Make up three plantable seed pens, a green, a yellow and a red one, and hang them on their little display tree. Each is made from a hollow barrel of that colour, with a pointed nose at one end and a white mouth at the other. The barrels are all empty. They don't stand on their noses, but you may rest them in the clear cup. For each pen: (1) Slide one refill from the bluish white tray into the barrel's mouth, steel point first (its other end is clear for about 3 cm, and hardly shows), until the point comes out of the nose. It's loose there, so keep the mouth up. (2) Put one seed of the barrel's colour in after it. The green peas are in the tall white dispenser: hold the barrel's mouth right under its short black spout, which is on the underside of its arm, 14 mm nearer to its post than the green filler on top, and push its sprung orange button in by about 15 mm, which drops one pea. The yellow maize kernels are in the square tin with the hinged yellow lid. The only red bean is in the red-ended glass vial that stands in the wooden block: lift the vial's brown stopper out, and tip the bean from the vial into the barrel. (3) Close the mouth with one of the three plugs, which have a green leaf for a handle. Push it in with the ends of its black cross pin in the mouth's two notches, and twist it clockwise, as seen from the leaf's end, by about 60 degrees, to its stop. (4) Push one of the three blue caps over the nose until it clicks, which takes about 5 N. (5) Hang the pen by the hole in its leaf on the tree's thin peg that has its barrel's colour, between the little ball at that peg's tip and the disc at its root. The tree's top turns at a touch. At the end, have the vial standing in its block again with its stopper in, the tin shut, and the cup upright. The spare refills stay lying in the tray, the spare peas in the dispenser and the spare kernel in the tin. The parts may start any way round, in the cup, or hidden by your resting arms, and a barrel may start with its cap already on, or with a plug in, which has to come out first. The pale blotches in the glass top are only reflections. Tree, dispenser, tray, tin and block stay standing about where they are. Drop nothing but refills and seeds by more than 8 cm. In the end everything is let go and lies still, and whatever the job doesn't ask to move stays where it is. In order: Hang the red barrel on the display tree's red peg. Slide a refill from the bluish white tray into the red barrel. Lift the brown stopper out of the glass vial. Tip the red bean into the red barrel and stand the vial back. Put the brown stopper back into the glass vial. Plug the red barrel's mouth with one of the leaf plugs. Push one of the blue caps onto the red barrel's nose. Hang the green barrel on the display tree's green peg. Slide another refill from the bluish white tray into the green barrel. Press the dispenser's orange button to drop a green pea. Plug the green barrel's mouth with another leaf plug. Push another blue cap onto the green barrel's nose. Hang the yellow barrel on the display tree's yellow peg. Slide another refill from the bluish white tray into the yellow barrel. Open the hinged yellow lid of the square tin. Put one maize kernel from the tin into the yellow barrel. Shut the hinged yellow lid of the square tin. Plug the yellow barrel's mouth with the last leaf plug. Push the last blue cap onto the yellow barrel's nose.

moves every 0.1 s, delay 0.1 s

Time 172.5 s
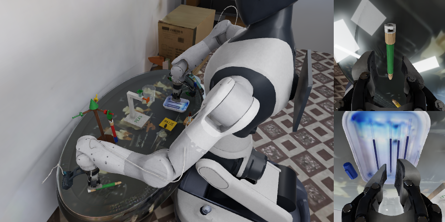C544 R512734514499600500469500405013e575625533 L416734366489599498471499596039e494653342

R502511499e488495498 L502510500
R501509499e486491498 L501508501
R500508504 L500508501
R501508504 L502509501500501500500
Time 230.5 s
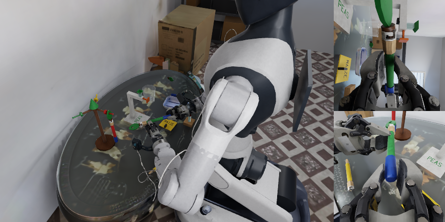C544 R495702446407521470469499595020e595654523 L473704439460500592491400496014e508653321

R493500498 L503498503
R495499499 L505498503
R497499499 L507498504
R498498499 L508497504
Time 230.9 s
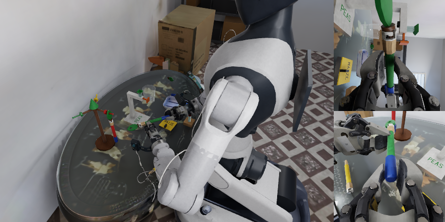C544 R494702445407521470469499595020e594655523 L471704438459501591491400497014e508653321

R498498500 L508497504
R498498500 L508497505
R498498500 L508497505
R498498500 L508497505
R498498500 L508497504
R501498500 L508497505
R504497501 L508497505
R506497502 L508497504
R507498502 L507498503
R507500502 L506500502
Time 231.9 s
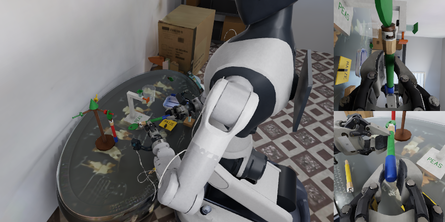C544 R495701445407520470469499595020e595654523 L472703439460500592491400496014e508653321

R505500501500500500521 L504500502
R503501500500500500521 L502501501
R502501500500500500518
R502501500
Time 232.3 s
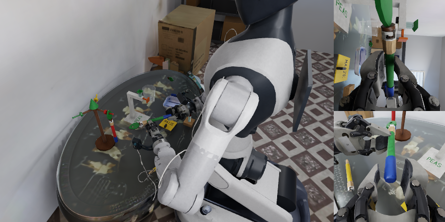C544 R496701446407520470469499595037e596654523 L473703440461500592491401496014e508653321

R502501500
R502501500
hold
hold
hold
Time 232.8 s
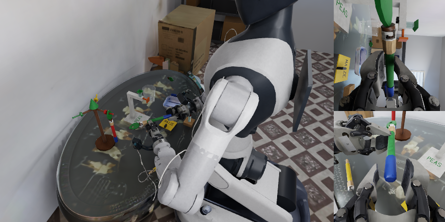C544 R496701446407520470469499595039e597653524 L474703439461500592491401496014e508653321

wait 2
R513498504 L492501496
R527496508 L484501493499499500490
R527496508 L478500481497497505490
R519495505 L476498472495496510490
R511494503 L481499474495497508490
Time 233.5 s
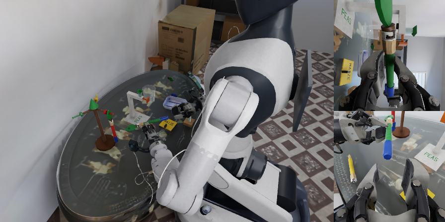C544 R504700449407520470469499595039e602650526 L468704435459501591495400498014e507651320

R506493501 L483498474495497508490
R502492500 L482497471495496510490e508492485
R501491500 L479498467494495511490e509491484
R497489500 L477499467493495512490
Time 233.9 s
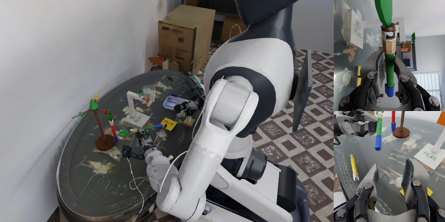C544 R507697449407520470469499595039e604647527 L461703424455502589508401506014e508647314

R494489500 L476498468493495512490
R493489500500500502500 L479498472494495511490
R488489499 L478498474493495511490
R483488497499500503500 L474498473492495512490
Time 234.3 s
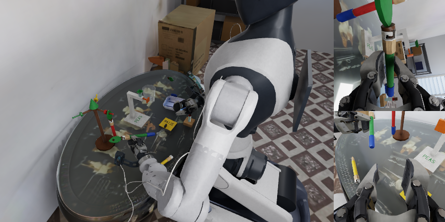C544 R506694449407520470469499595039e604647528 L453703412449502586523404516014e509643310

R483488497499500503500 L477498477493495510490
R479489497500500503500 L476499479493495511490e504499496
R473489496499501504500e488512493 L473498479491495513490e504500498
R477490497499501504500e491511493 L475498482494495510490
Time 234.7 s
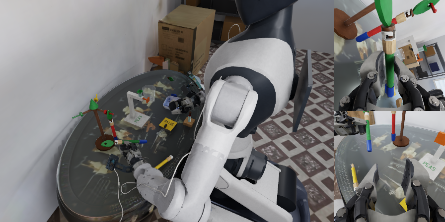C544 R499689447406516470469499595039e600649527 L445702403443503582537411529014e509641308

R477492496499500503500 L475497486493495511490
R472490494499500503500 L470497485491494514490
R477490497 L476495490494495510490
R477490497500501503500 L474496492494495509490
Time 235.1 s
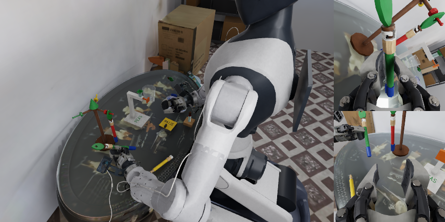C544 R489686445405511470469500595039e595653524 L435702397437503578548422541014e509641309

R471490496500500504500 L468496493491495513490
R477490497499500503500 L474495494494496510490
R477491498499501503500 L474495497494495509490
R472490495499501504500 L468497499491494512490
